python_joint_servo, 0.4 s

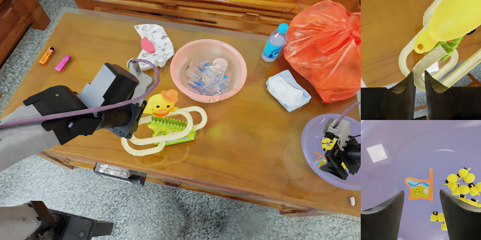R joints -30 117 82 -57 -32 -92, 347 -442 29, 23 47 -85, 88 -48 -2, 58. L joints -33 84 70 -45 -8 -12, 290 139 157, 49 -17 -86, -33 -94 0, 17. Camera 79 -38 705, 42 9 -90, 20 -98 0
right.servo_j([-0.517, 2.041, 1.425, -0.992, -0.553, -1.600])
right.gripper.move(0.058)
left.servo_j([-0.579, 1.462, 1.213, -0.791, -0.132, -0.205])
left.gripper.move(0.017)

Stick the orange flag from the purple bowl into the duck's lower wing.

right.servo_j([-0.522, 2.047, 1.397, -0.964, -0.553, -1.607])
right.gripper.move(0.059)
left.gripper.move(0.010)
